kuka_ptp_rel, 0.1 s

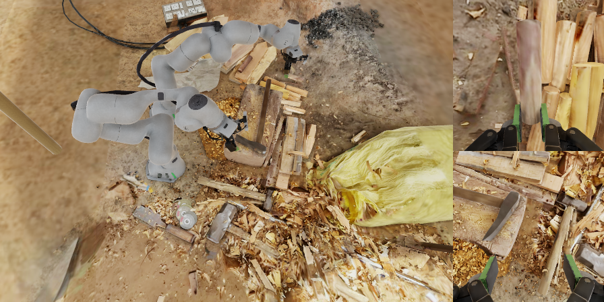R joints -2 -62 -8 -161 -5 125 -7, 346 -245 371, 44 0 -90, 3 -100 1, 88. L joints 13 50 7 -69 -21 115 52, 730 366 93, 4 -24 -97, -40 -89 20, 26. Camera 260 -875 1524, 3 45 -89, 100 -7 0

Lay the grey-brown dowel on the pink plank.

L: PTP_REL {A1 -0.45, A2 -3.05, A3 0.85, A4 -2.94, A5 -0.20, A6 0.68, A7 -3.19}
L: GRIP(12.7)
